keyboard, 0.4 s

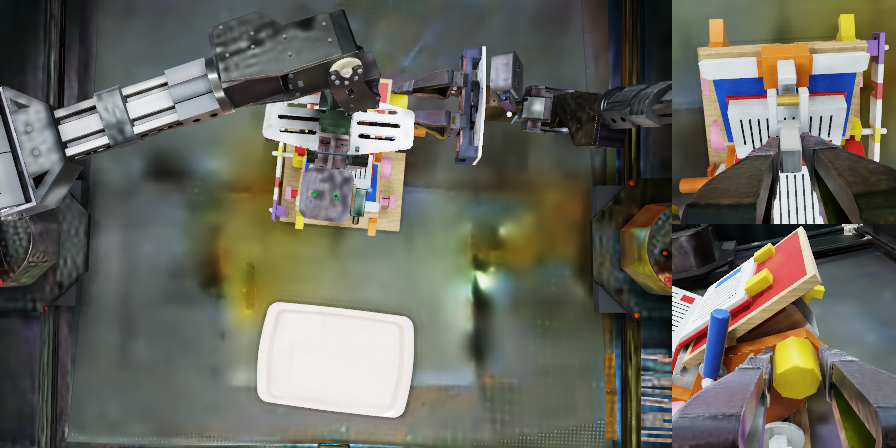R 77 734 193, -100 1 8, 8 14 99, 23. L 0 657 100, -1 95 -33, -100 2 10, 10. Camera 846, -1 100 4, 100 1 0

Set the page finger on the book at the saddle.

R> x23 L> f7 s2 x10
